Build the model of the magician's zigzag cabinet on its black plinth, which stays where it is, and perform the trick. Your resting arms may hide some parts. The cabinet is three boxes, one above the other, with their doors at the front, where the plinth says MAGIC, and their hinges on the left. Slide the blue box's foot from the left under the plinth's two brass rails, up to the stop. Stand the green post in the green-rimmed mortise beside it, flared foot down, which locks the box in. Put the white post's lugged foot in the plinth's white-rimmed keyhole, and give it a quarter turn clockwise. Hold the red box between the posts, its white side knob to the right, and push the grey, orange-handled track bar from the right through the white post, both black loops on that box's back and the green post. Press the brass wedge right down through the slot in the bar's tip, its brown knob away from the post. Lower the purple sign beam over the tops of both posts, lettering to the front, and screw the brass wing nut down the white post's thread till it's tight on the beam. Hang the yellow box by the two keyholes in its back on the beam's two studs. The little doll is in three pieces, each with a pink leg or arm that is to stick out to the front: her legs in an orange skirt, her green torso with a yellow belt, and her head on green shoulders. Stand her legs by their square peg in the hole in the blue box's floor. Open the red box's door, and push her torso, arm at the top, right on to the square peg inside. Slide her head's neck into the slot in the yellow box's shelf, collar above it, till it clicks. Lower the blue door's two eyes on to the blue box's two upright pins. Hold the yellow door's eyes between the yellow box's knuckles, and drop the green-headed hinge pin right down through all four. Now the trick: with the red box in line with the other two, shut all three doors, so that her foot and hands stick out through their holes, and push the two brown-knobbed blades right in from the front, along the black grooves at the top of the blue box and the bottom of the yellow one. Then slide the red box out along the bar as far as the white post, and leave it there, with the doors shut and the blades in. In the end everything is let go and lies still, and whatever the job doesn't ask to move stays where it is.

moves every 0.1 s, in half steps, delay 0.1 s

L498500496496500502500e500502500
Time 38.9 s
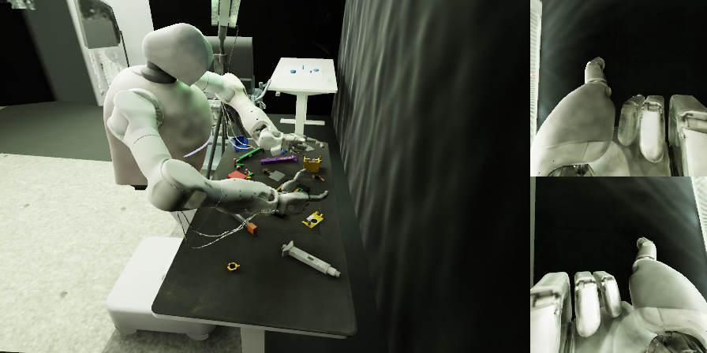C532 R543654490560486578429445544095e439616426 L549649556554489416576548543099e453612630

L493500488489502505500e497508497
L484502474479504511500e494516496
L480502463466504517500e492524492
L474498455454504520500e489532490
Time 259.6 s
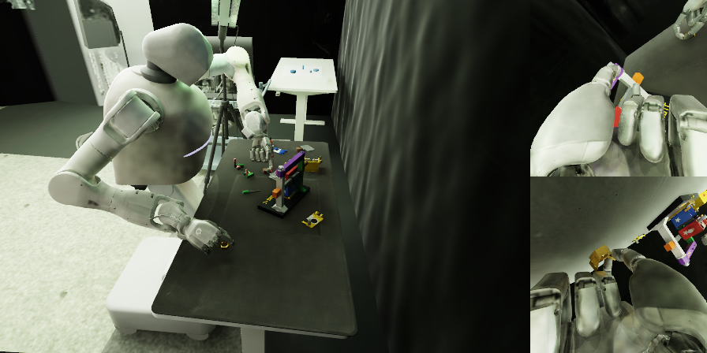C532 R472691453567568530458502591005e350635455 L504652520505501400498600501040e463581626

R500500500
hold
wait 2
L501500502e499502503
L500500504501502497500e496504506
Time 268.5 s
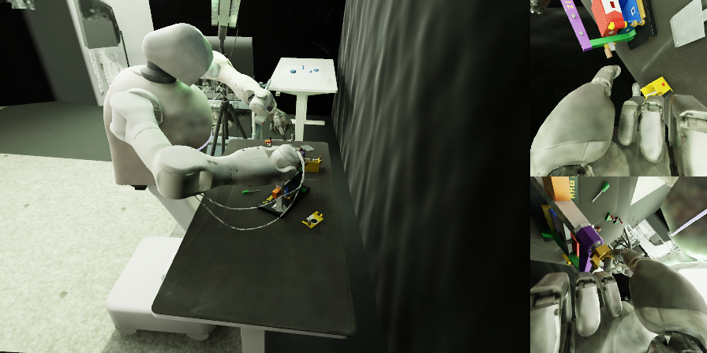C532 R510644510459568561415495448005e444605426 L525657582520565427553556564040e434589651

R501506502
hold
hold
hold
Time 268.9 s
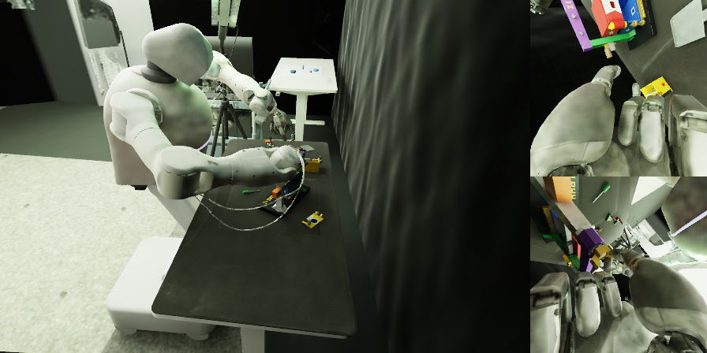C532 R510645510459568561415495448005e444606425 L525657582520565427553556564040e434589651

hold
R503500501500514500498
R504500500500528500498
R505500498501532502498
R506500499501532502498
R504500500500518500498
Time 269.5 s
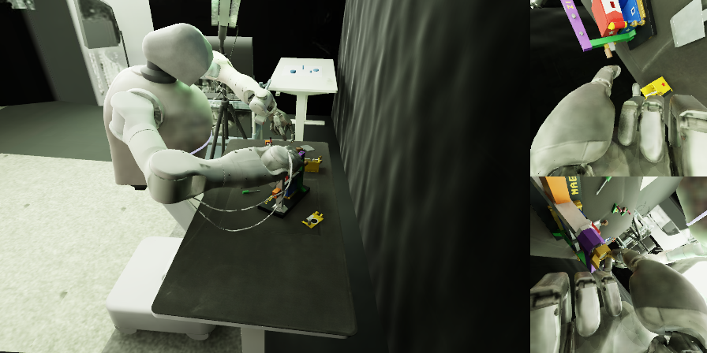C532 R511645511471568568406494466005e439606422 L525657582520565427553556564040e434589651

R504500500500520500498
R507500501500530500498
R502500499500518500498
R504500498500518500498
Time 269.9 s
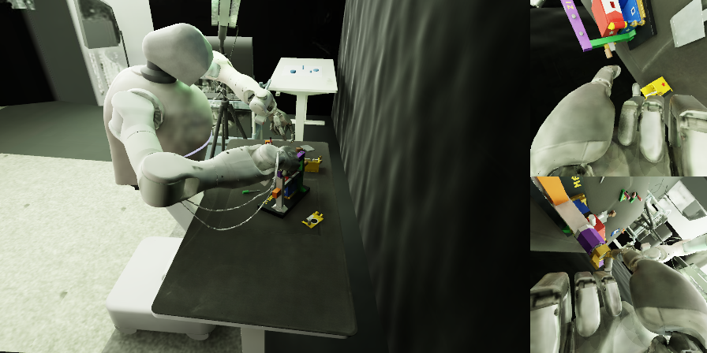C532 R512645512483568572402494482005e435607419 L525657582520565427553556564040e434589651

R506500499500530500498
R502500499500518500498
R504500498501518502498
R506500499501530502498
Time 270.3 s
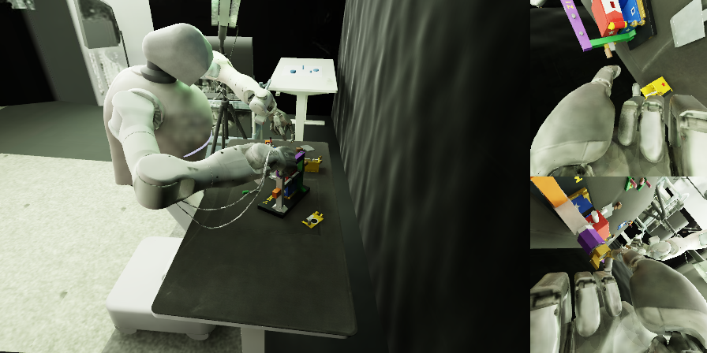C532 R513645512495568573400494498005e432608418 L525657582520565427553556564040e434589651

R504502498500518500498
R504502498500518500498
R505500498500530500498
R502500499498518501498
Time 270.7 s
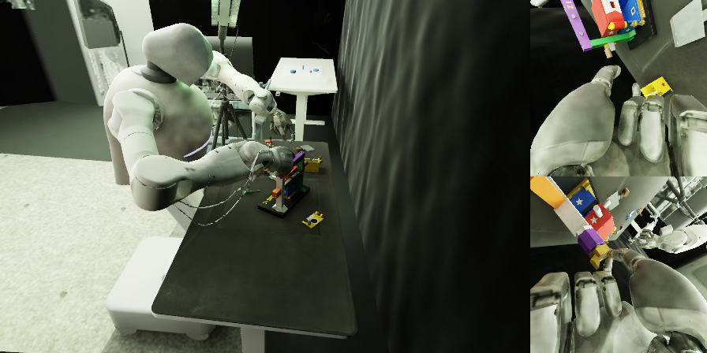C532 R515645512508567573402494516005e431608417 L525657582520565427553556564040e434589651

hold
hold
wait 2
R500500500500500500521
R500500500500500500521
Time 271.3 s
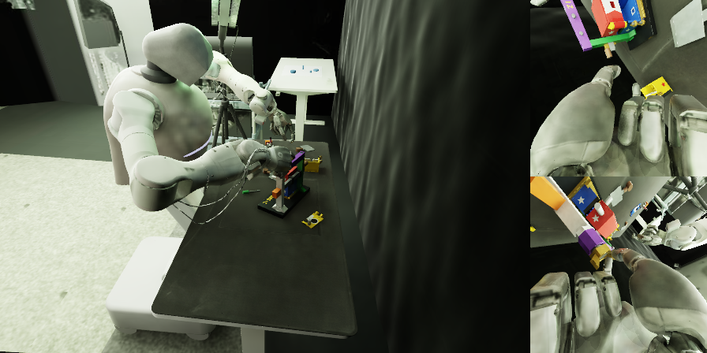C532 R515646512511568573402494521006e431609417 L525657582520565427553556564040e434589651

R500500500500500500514
hold
hold
hold
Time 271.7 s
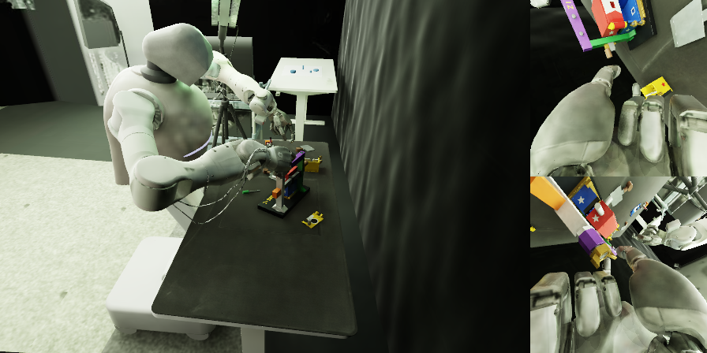C532 R515646512512568573402494521021e430608417 L525657582520565427553556564040e434589651

hold
R497470484
R495440467
R499462477
R499494494
hold
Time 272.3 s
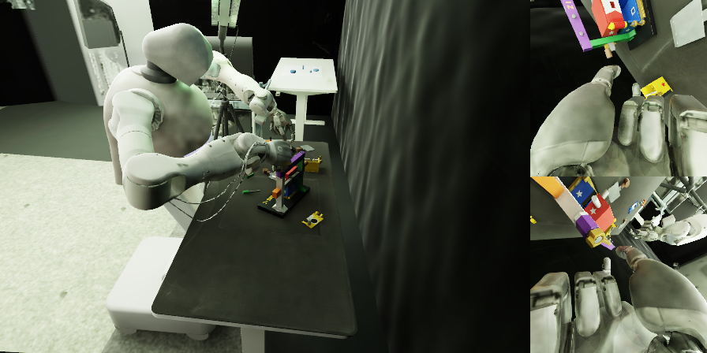C532 R515638508512568573402494521021e428605415 L525657582520565427553556564040e434589651

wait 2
R507502497498498501500e503502503
R524508490493496503500e512506508
R541516480487492506500e525512517
R553522470484488509500e533518525
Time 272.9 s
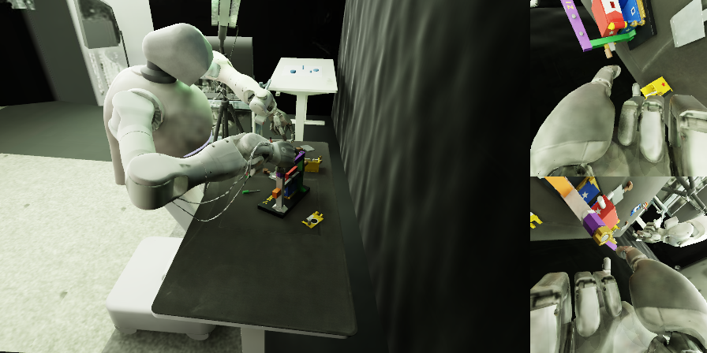C532 R517639506510570571402493520021e429606416 L525657582520565427553556564040e434589651

R555526465482488514500e537520530
R547530462484488518500e539520533
R538530462488490523500e537520534
R523528468492492526500e531520532
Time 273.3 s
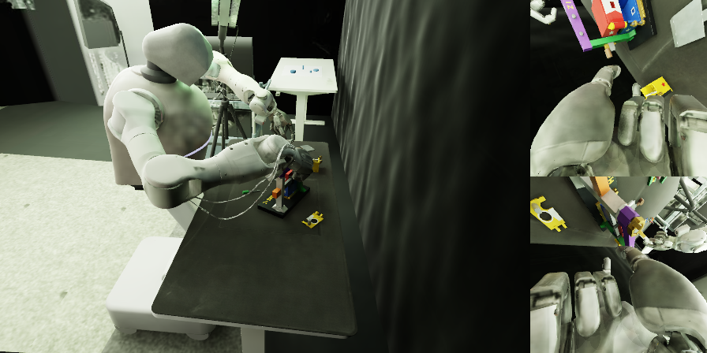C532 R529646497494579560402483512021e438610422 L525657582520565427553556564040e434589651

R514520477496494521500e525516526
R505512487499496512500e514508516
R501504497e505504507
hold
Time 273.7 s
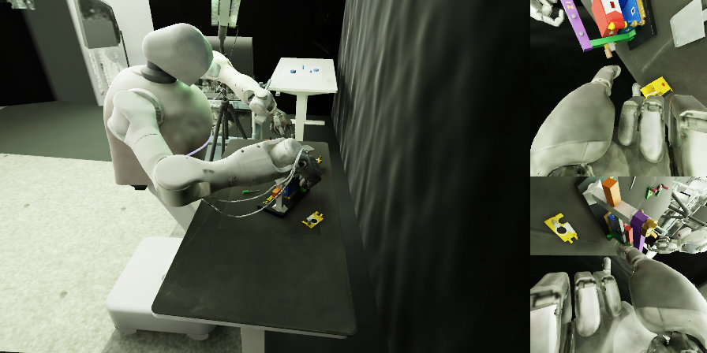C532 R531650492482580557405471509021e442613427 L525657582520565427553556564040e434589651

hold
hold
hold
R500500500500500500540
R500500500500500500540
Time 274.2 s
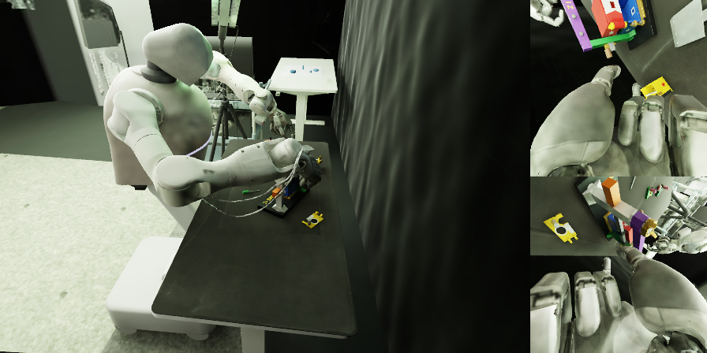C532 R531650492481580557405471509031e442613427 L525657582520565427553556564040e434589651

R500500500500500500540
R500500500500500500536
R500500500500500500522
R500500500500500500507
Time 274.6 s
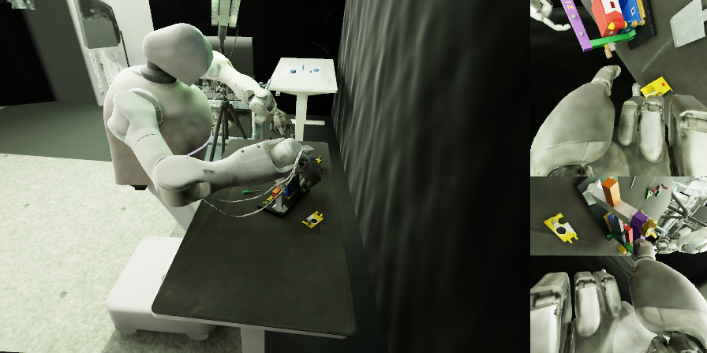C532 R531650492481580557405471509089e442613427 L525657582520565427553556564040e434589651

hold
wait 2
R498502501
R496504502
R495504502
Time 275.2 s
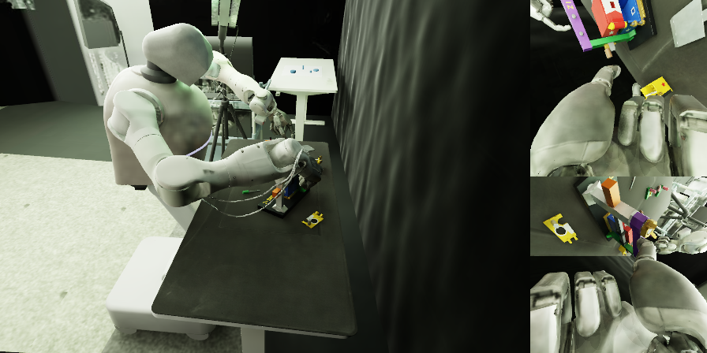C532 R531650493481580557405471509093e442614427 L525657582520565427553556564040e434589651

R495504502
R496502502
R497502503
R495504504
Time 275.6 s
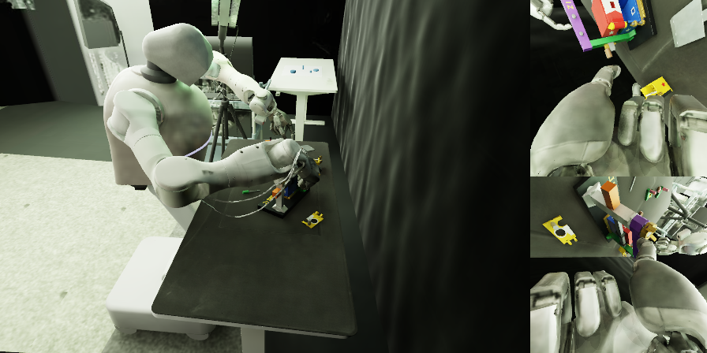C532 R530651493481580557405471509093e441614427 L525657582520565427553556564040e434589651

R495504502
R495504502
R496502502
R496500502
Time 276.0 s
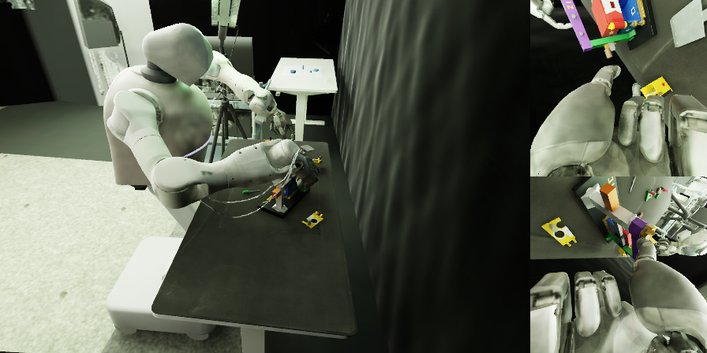C532 R529651494481580557405471509093e441614426 L525657582520565427553556564040e434589651

R494500501
R494500501
R494500501
R494500501
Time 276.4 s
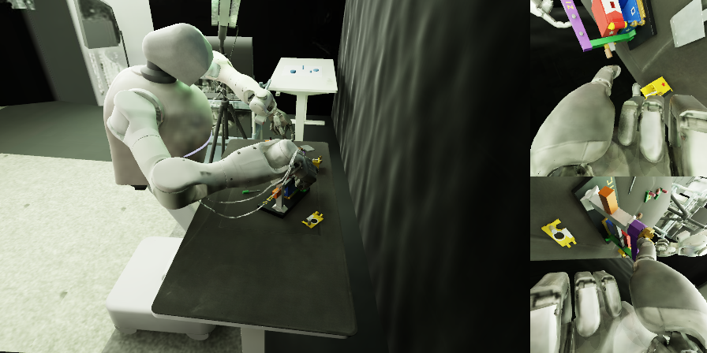C532 R527652494481580557405471509093e440614426 L525657582520565427553556564040e434589651

R496500500
R496500500
R494500501
R494500501
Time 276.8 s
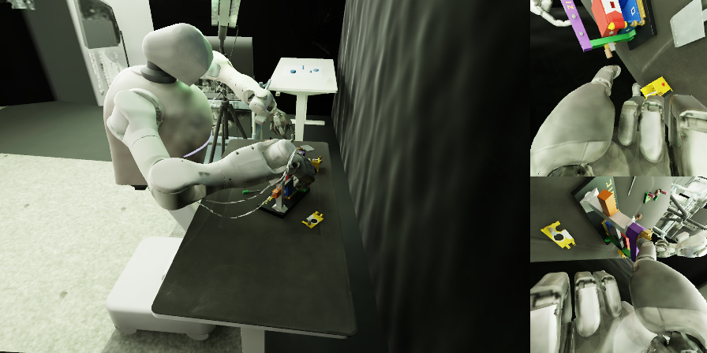C532 R526652494481580557405471509093e439614425 L525657582520565427553556564040e434589651

R495500498
R493500499
R496500500
R496500500
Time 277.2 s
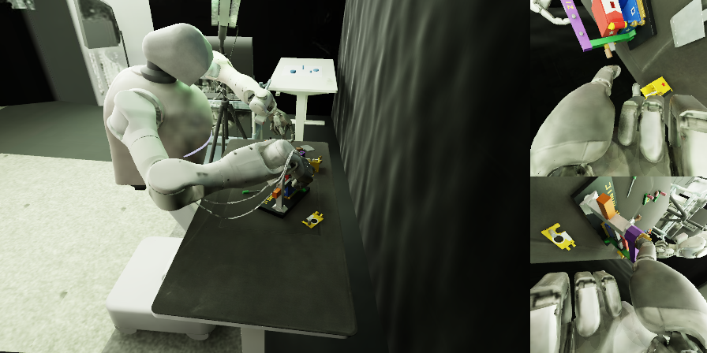C532 R525652494481580557405471509093e438614424 L525657582520565427553556564040e434589651

R495500502
R495500502
R494500501
R494500501
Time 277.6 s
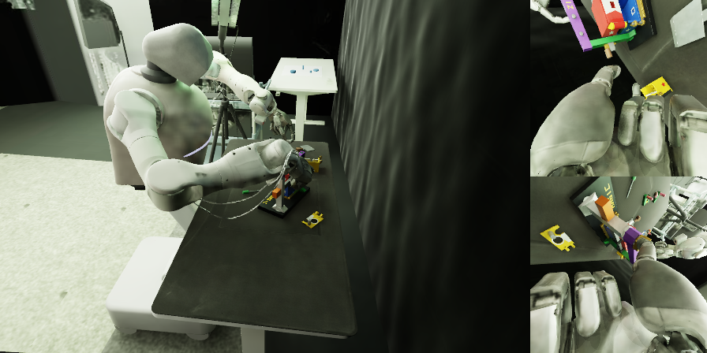C532 R523652494481580557405471509093e437615424 L525657582520565427553556564040e434589651

hold
R496500502
R495500502
R495500504
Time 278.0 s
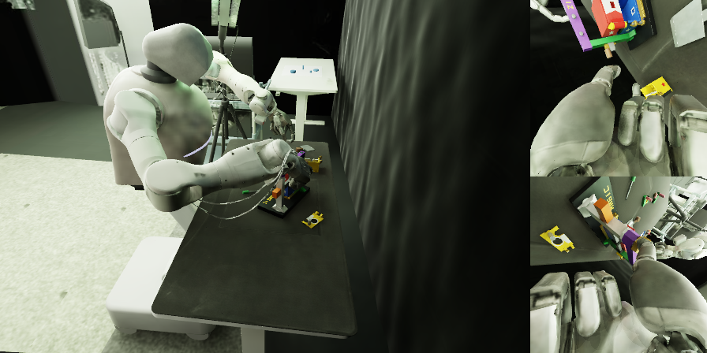C532 R522652495481580557405471509093e436615423 L525657582520565427553556564040e434589651

R495500504
R495500502
R496500502
R497500503
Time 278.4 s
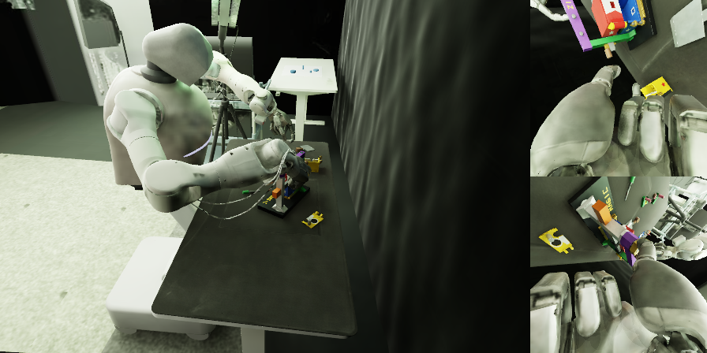C532 R521652495481580557405471509093e436615423 L525657582520565427553556564040e434589651

R495500504
R495500504
R496500506
R496500506e503490497
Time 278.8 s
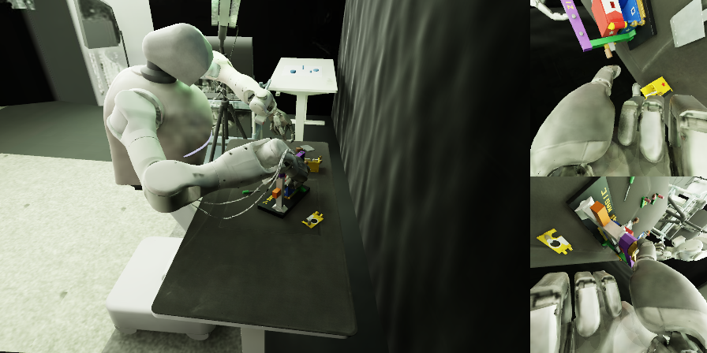C532 R520652496481580557405471509093e436615423 L525657582520565427553556564040e434589651

R497500503e503488497
R499500503
R498500505
R497500508
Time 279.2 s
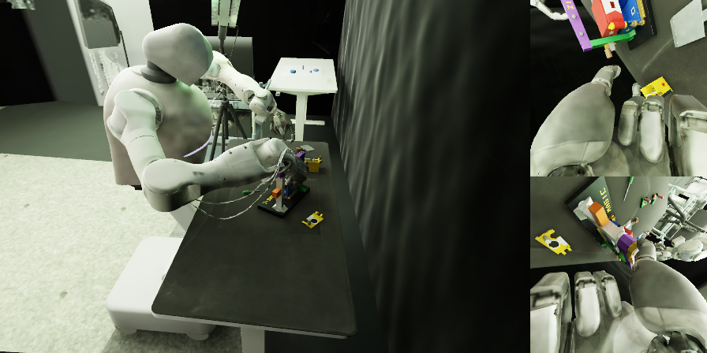C532 R520652497481580557405471509093e436614422 L525657582520565427553556564040e434589651

R497500508
R497500508
R498500505
R498500505
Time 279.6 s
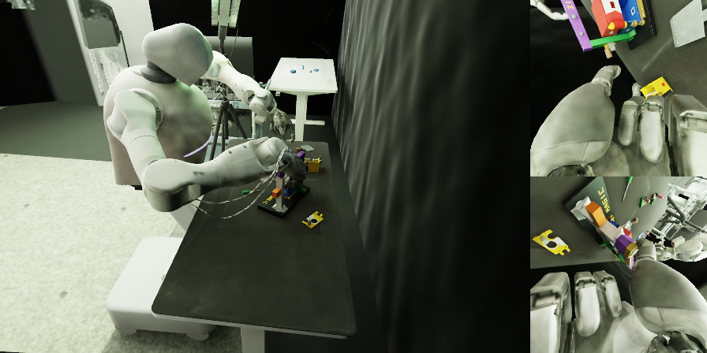C532 R519652498481580557405471509093e436614423 L525657582520565427553556564040e434589651

R499502507
R500502509
R499500507
R499500507
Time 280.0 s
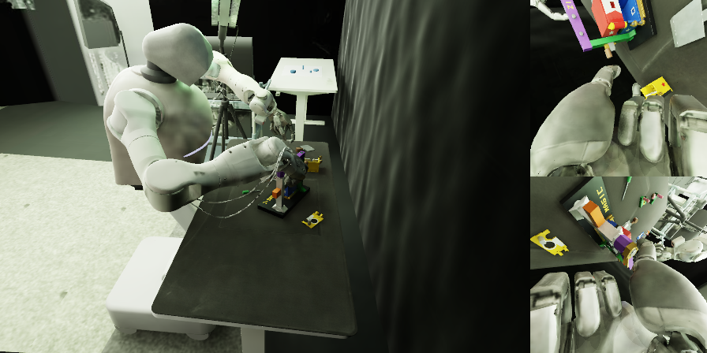C532 R519652500481580557405471509093e436614423 L525657582520565427553556564040e434589651

R501500506
R501500506e506490499
R501500506e506488499
R502500505
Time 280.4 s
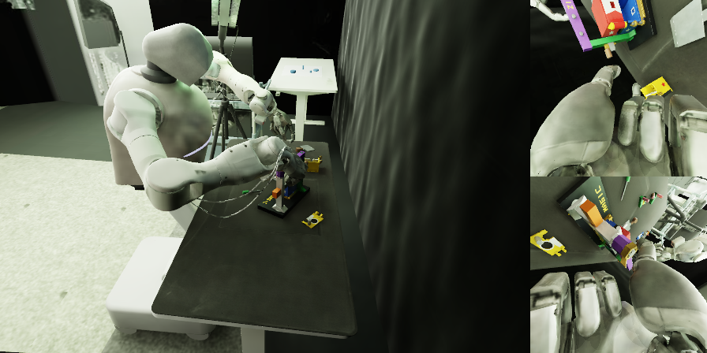C532 R519652501481580557405471509093e437613423 L525657582520565427553556564040e434589651

R501500508
R501500508
R501500506
R502500505
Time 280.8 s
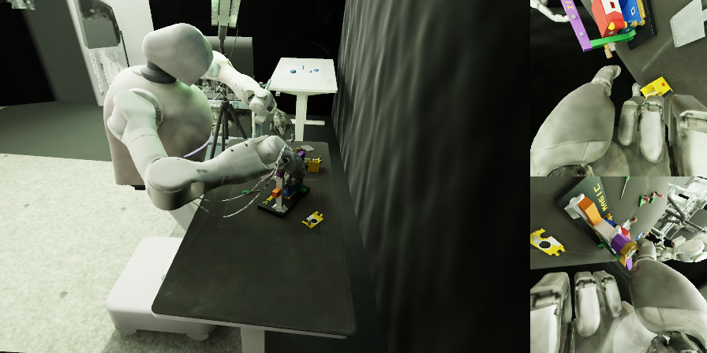C532 R519652502481580557405471509093e438613423 L525657582520565427553556564040e434589651

R502500505
R500500500
R500500500
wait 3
R496500495
R493500490
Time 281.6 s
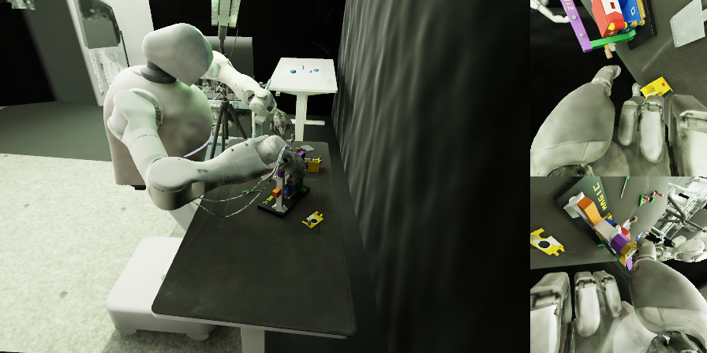C532 R519652503481580557405471509093e438613424 L525657582520565427553556564040e434589651

R493500488
R493500488
R495500489
R496500491
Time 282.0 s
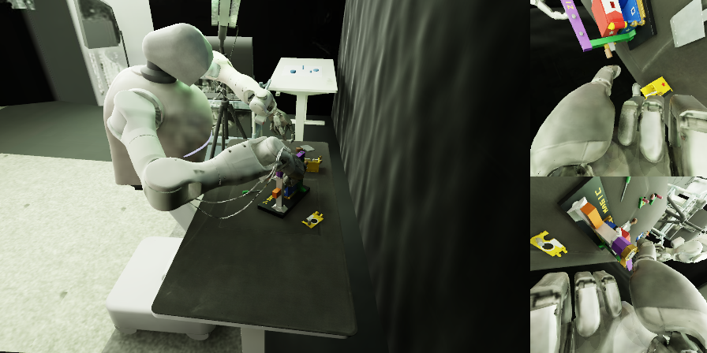C532 R518653500481580557405471509093e436613422 L525657582520565427553556564040e434589651

R494498492
R494498492
R497500493
R497500493
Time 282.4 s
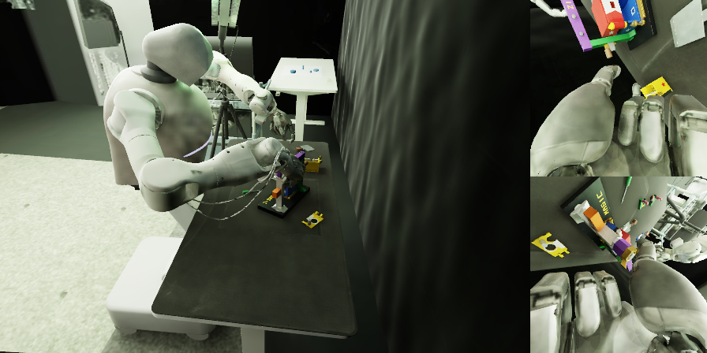C532 R517652499481580557405471509093e435612421 L525657582520565427553556564040e434589651

R495500493e497486493
R495500493e497486493
R497498493
R498500495
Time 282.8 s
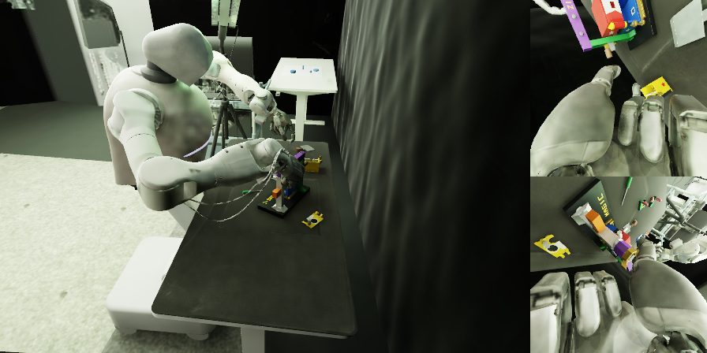C532 R516652497482580557405471509093e434610420 L525657582520565427553556564040e434589651

R497500493
R495500493
R495500493
R498500495
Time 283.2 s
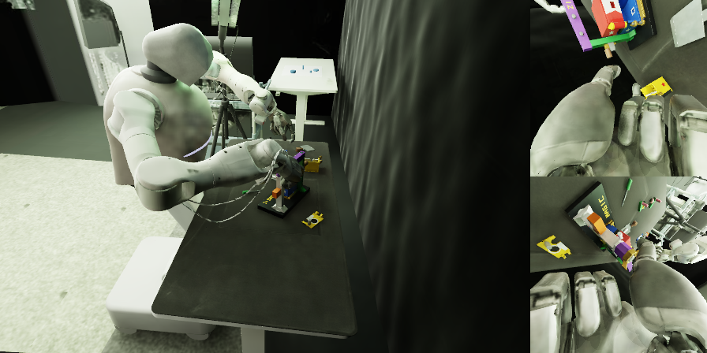C532 R515652496481580557405471509093e433610419 L525657582520565427553556564040e434589651

R498500496
hold
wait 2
L504500500501502497500e502500499
L517502499506508493500e509502496
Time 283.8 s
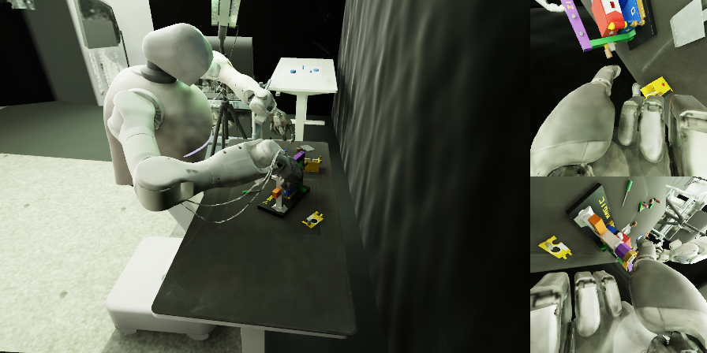C532 R515653496481580557405471509093e432610419 L525657582520565427553555564040e434589651

L531502497510514487500e519506489
L544504496514522481500e527508486
L552506495518528477500e533510481
L557510490521534473500e540512476
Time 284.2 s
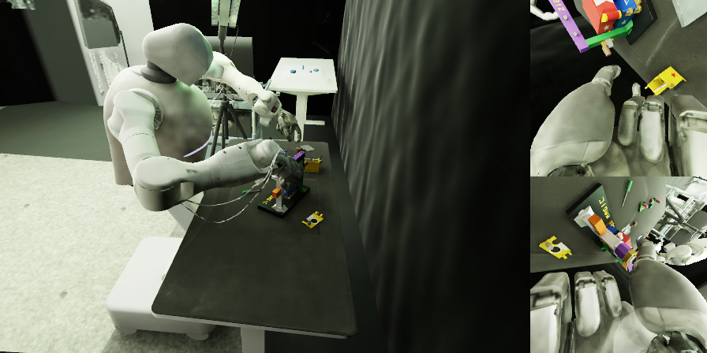C532 R515653496481580557405471509093e432610419 L533658582519570431567543560040e439591648

L557514486526540474500e545512469
L556518482529544476500e549512463
L551524482532546479500e551512458
L544530485537548484500e550510454
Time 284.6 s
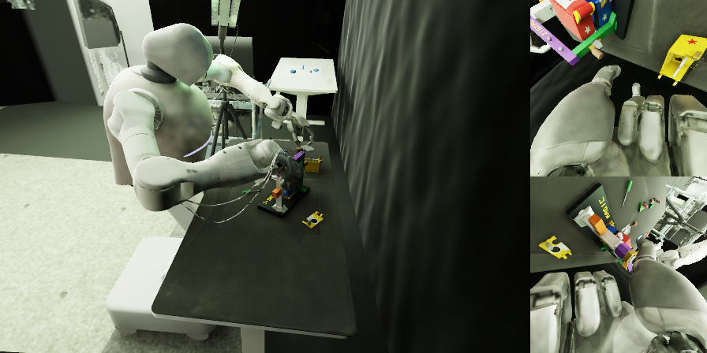C532 R515653496481580557405471509093e432610419 L544662580513580441589516542040e448593641

L536534488540550487500e549508452
L530536493541550493500e547508449
L525536502543546499500e544506446
L521534508542540501500e540504447
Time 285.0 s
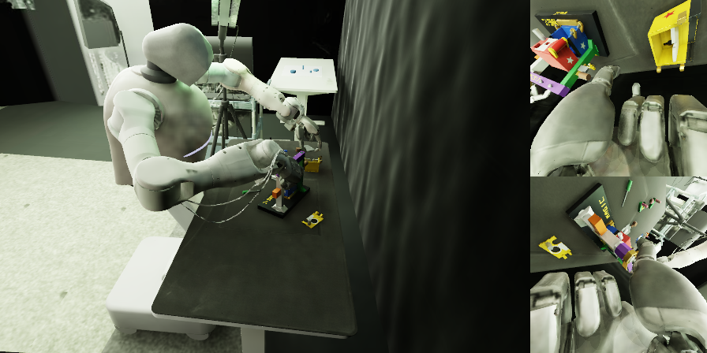C532 R515652496481580557405471509093e432610419 L551670579502594466600501508040e458595631

L516528517539536505500e536504447
L512522523538532507500e531502451
L511514526536524508500e526502454
L509508525530518509500e522500460
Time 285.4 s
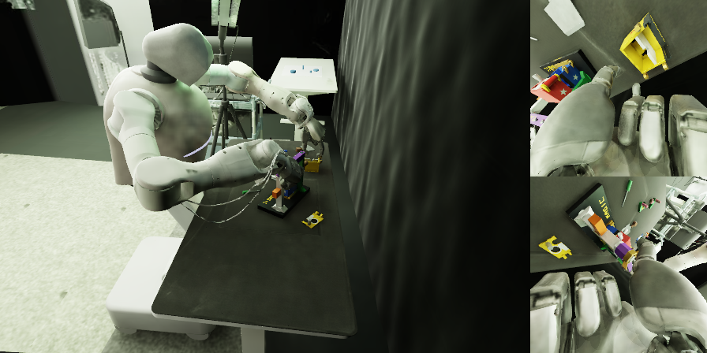C532 R515652496481580557405471509093e432610419 L553677585493600497598507483040e466595621

L505504522526514508500e518500466
L505500515520510506500e513500475
L503498507511504504500e507500486
Le502500495
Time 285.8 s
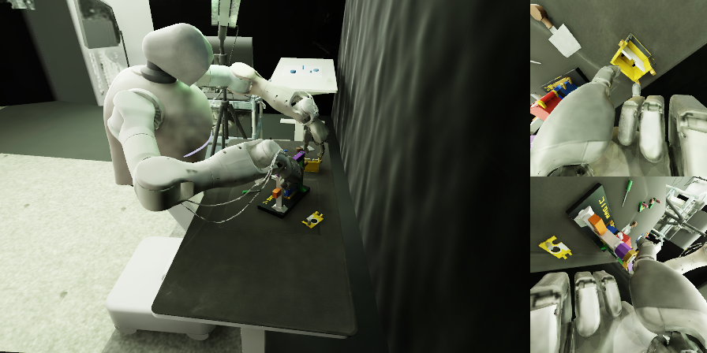C532 R515652496481580557405471509093e432610419 L554678590488598515596516477040e469595614

hold
hold
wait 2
L500500500500500500540
L500500500500500500540
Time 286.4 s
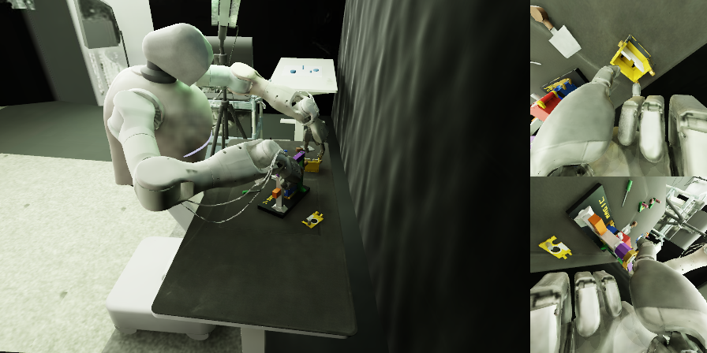C532 R515652496481580557405471509093e432610419 L554678590487598516596516477051e469595614

L500500500500500500531
L500500500500500500516
L500500500500500500507
hold
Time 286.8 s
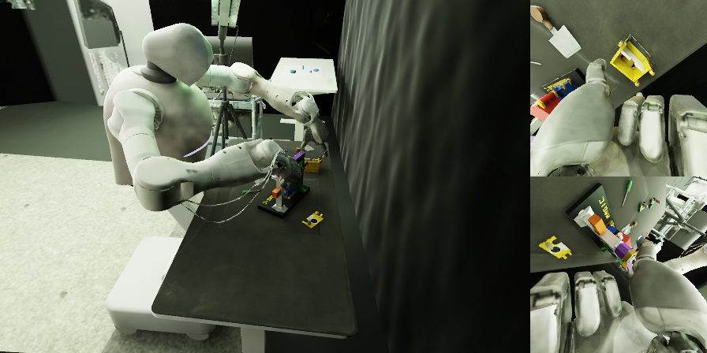C532 R515652496481580557405471509093e432610419 L554678590487598516596516477091e469596614

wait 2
L501512502
L499524503
L498520501
L500520500
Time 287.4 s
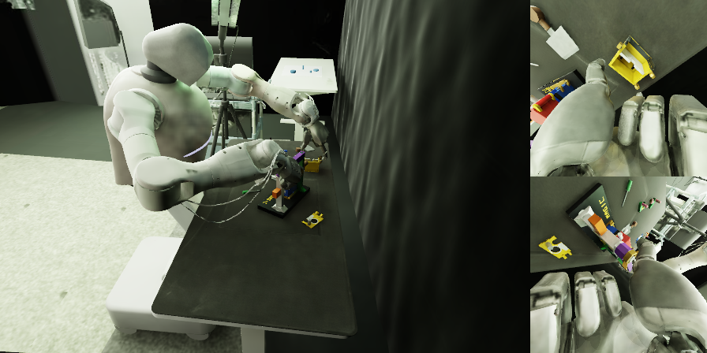C532 R515652496481580557405471509093e432610419 L554680590487598516596516477092e469597612

L501526502
L500520500
L500520500
L500524500501500497500
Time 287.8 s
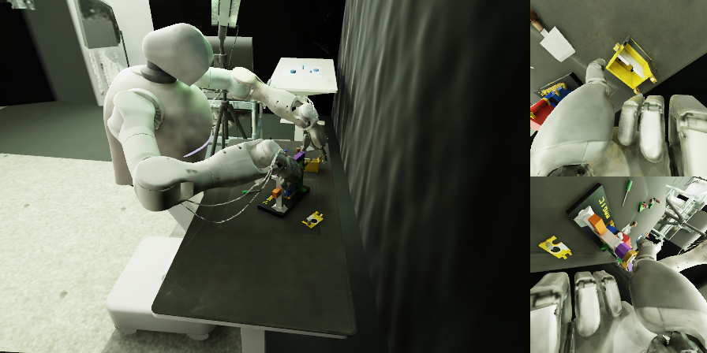C532 R515652496481580557405471509093e432610419 L555685590487598516596516477092e469600610

L500520500
L501520502
L498524501
L498518501
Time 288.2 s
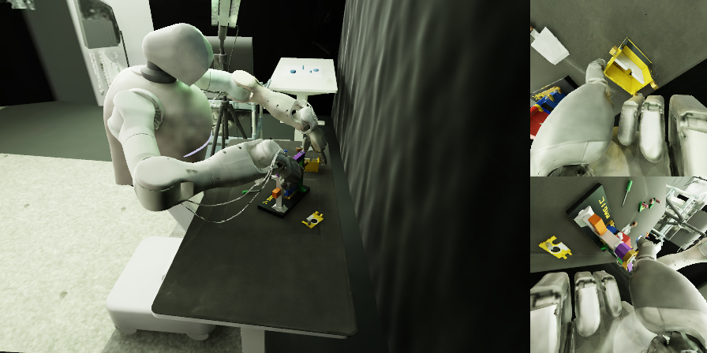C532 R515652496481580557405471509093e432610419 L555689591488598517596515477092e470603608

L499520503
L498526501
L499520498
L499508498
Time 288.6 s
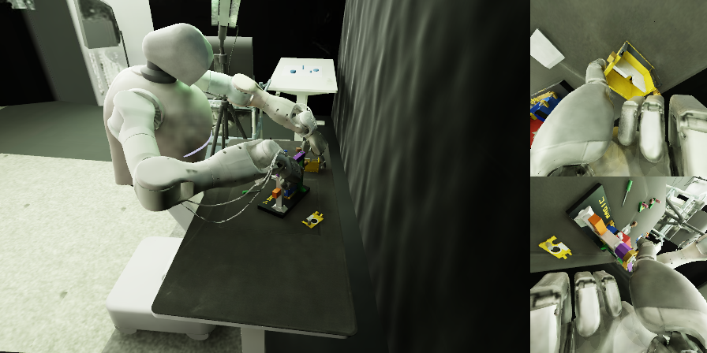C532 R515652496481580557405471509093e432610419 L554694591488598517596515477092e469606605

L500500500
L497500499500500500492
L493502494500500500492
L497500497500500500460
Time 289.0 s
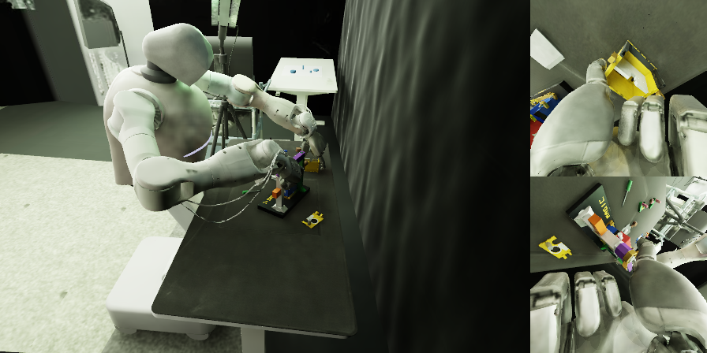C532 R515652496481580557405471509093e432610419 L554695591488598517596516477089e469606605

L501498502499500498460
L500500500499500498460
L502500499500500500460
L502500499500500500460
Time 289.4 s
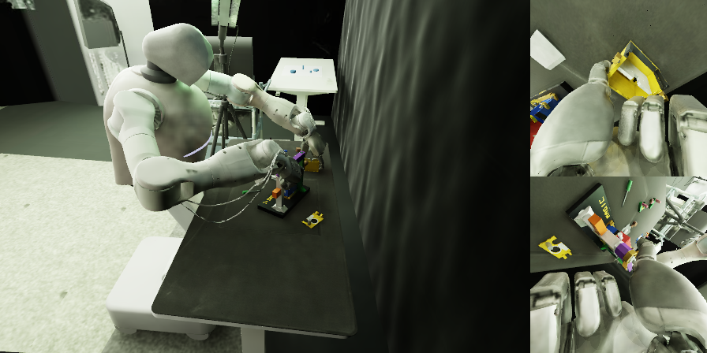C532 R515652496481580557405471509093e432610419 L553695591488598517596515477076e469605607

L500464500
L501426502
L502412505
L502416504
